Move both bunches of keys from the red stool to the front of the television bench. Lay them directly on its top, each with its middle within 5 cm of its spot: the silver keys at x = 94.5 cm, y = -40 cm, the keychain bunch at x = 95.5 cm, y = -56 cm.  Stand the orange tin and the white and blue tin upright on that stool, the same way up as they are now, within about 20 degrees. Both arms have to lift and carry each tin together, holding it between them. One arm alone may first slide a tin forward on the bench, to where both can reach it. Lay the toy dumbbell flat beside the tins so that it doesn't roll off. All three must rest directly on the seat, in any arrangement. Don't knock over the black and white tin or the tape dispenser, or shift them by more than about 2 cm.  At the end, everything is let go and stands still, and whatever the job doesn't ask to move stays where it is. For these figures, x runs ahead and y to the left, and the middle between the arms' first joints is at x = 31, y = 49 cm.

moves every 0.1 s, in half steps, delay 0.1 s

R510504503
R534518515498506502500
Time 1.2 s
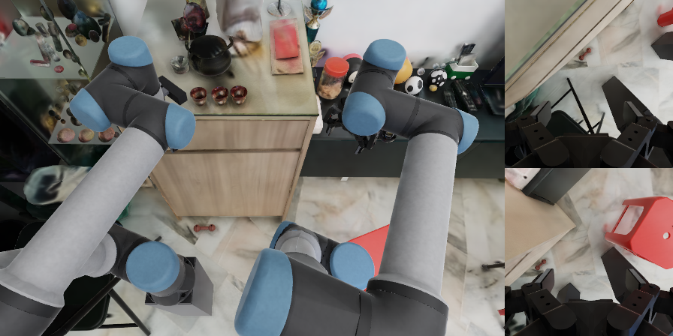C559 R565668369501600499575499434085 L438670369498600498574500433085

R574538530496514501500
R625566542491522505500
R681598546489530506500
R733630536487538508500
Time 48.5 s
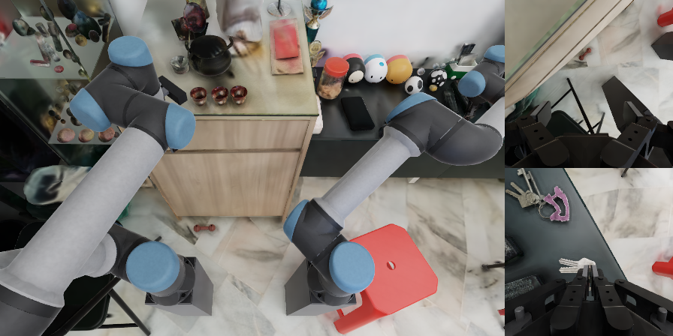C559 R722726443522597487451500413003 L438670369498600498574500433085

R500508498
R500518498
R500526498
R500532498
R500532498
R500532498
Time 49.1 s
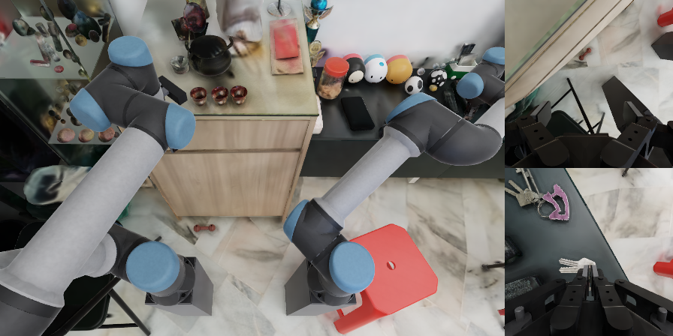C559 R722729443522597487451500413003 L438670369498600498574500433085

R500530498
R500528498
R498526498
R498524498
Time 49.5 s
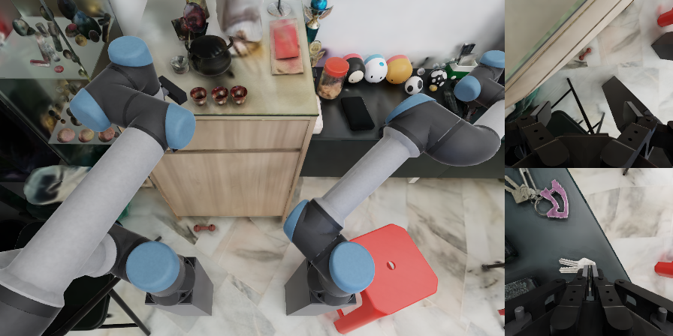C559 R722731443523597487451500413003 L438670369498600498574500433085

R498522498
R498520498
R498520498
R498518498
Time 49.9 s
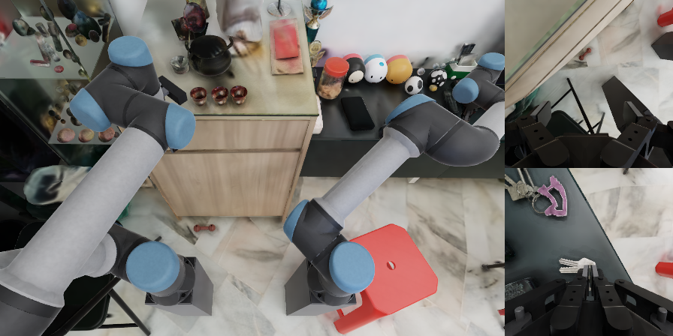C559 R722734443523597487451500413003 L438670369498600498574500433085

R498516498
R498514498
R498512498
R498512498
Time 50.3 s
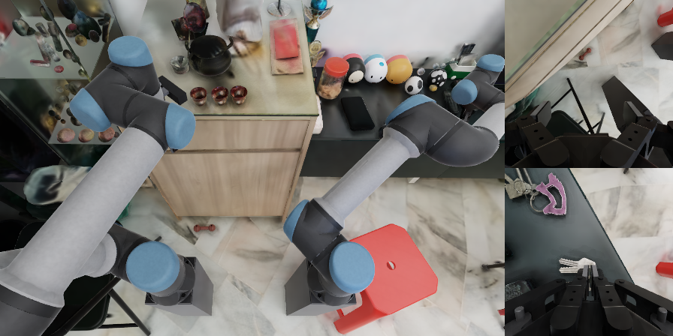C559 R722735443523597487451500413003 L438670369498600498574500433085

R498512498
R498512498
R498512498
R498512498
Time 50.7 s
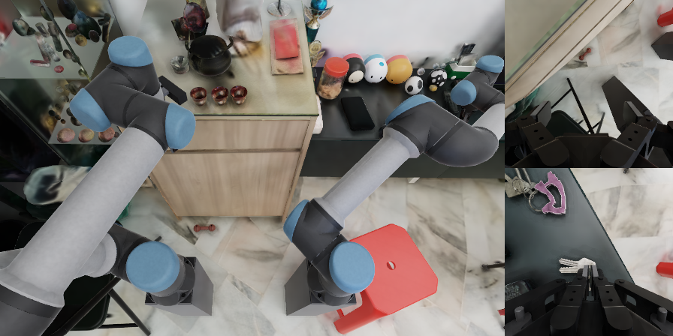C559 R722736443523597487451500413003 L438670369498600498574500433085

R498512498
R500512498
R500512498
R498512498
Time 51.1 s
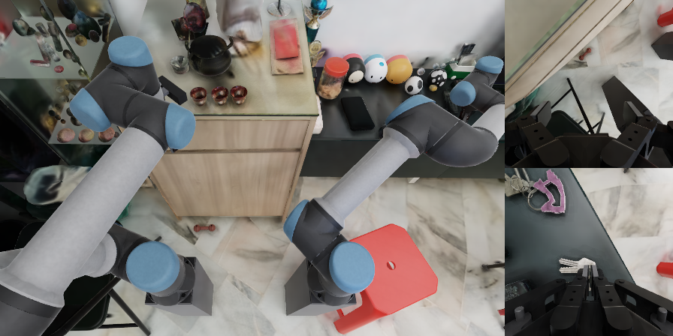C559 R722737443522597487451500413003 L438670369498600498574500433085

R500510498
R500508498
R498506498
R498506498
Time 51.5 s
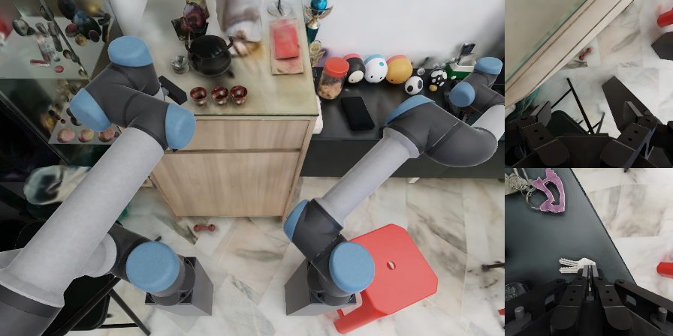C559 R722738443522597487451500413003 L438670369498600498574500433085

R498504498
R498504498
hold
R500502498500500500540
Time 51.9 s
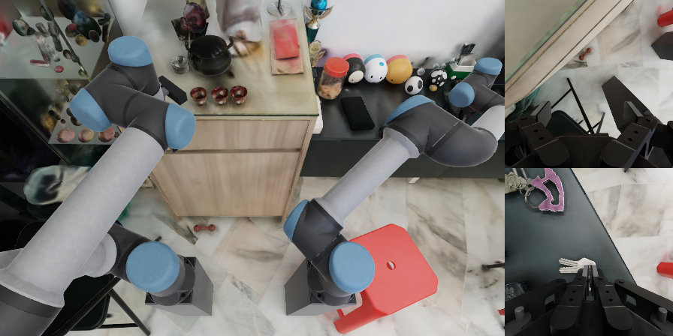C559 R722739443522597487451500413003 L438670369498600498574500433085

R500500498500500500540
R500500498500500500540
R500498500500500500540
R500496500500500500540
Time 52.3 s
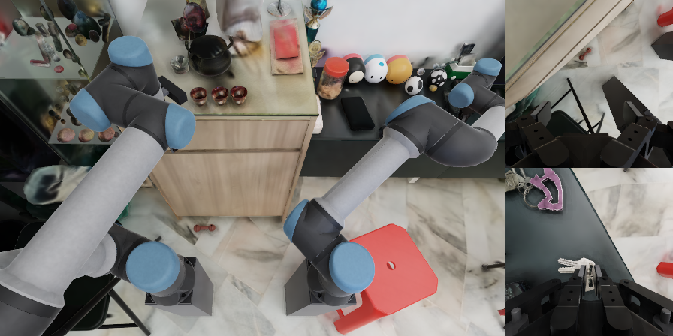C559 R721739443522597487451500413025 L438670369498600498574500433085

R502496500500500500530
R502496500500500500516
R502496500500500500512
R502496500500500500508
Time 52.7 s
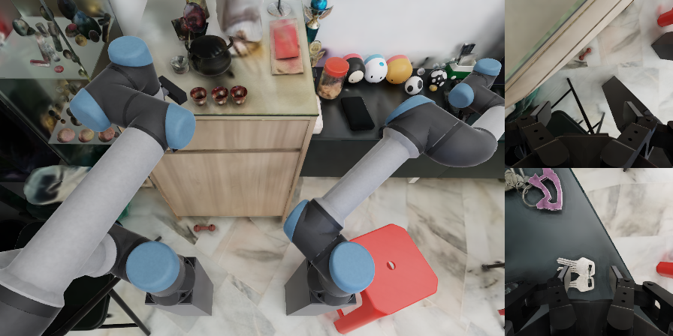C559 R721739443522597487451499413053 L438670369498600498574500433085

R502496500
hold
hold
hold
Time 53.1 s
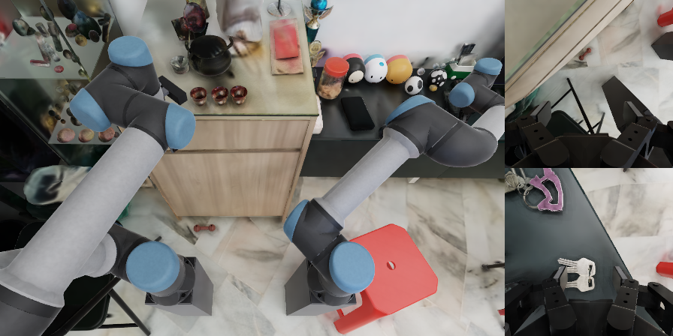C559 R722739443522597487451499413055 L438670369498600498574500433085

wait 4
R500490500
R500478500
R500470500
R500460500
R500452500
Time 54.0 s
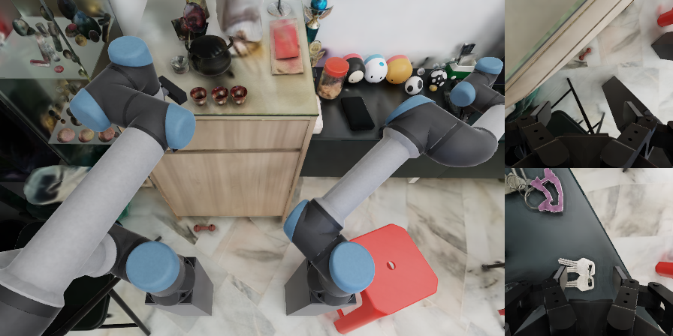C559 R722737443522597487451499413055 L438670369498600498574500433085

R502446502
R502444502
R502442502
R502454500
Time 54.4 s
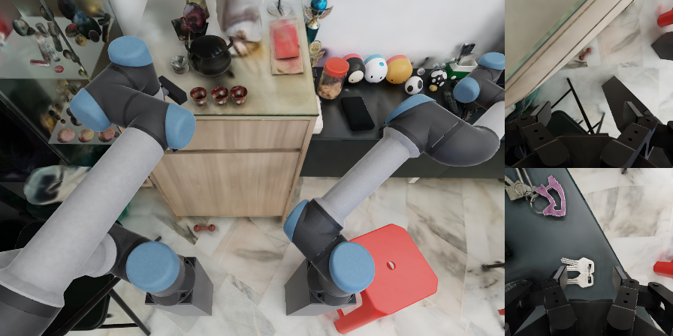C559 R722732443522597486451499413055 L438670369498600498574500433085

R500466500
R500476500
R500482500
R500486502
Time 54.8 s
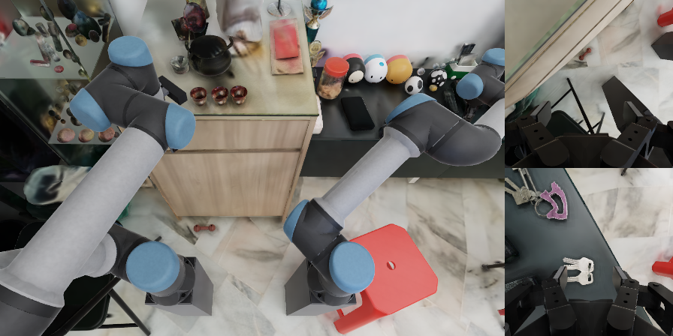C559 R722729442522597487451499413055 L438670369498600498574500433085

R500488502
R502490502
R500494502
R500496500
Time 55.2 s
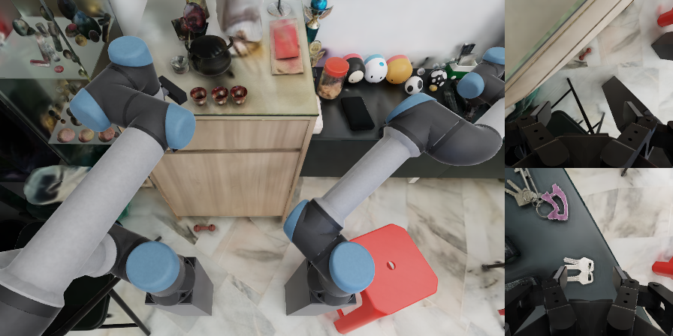C559 R722728443522597487451499413055 L438670369498600498574500433085

hold
hold
hold
R500504500
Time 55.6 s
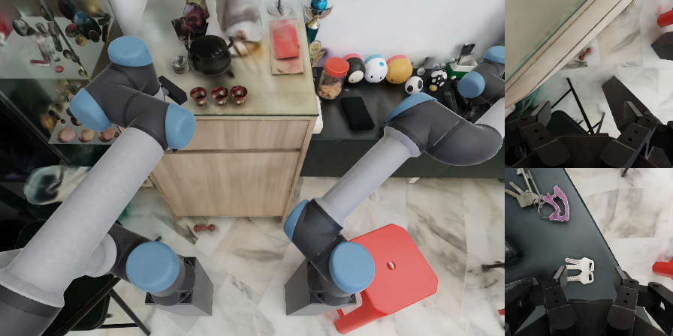C559 R722727443522597487451500413055 L438670369498600498574500433085

R500504500
R500504500
R500504500
R500504500
R500504500
R498504498
R493504495500498502500
R482504485499496504500
R471504475499492508500
R457500465497488510500
R443498453496484512500
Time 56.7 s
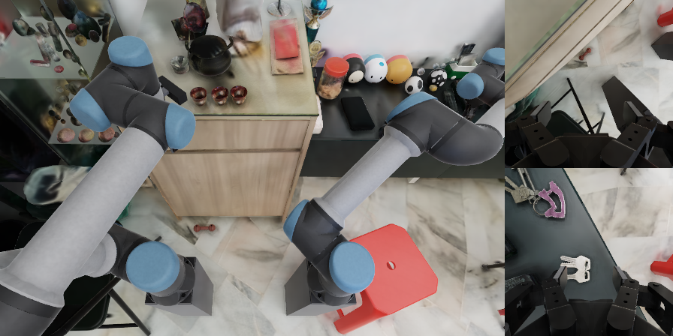C559 R719728441520597487453498412055 L438670369498600498574500433085

R426498440496482516500
R410498427495478517500
R394500413495476519500
R376502400497474522500
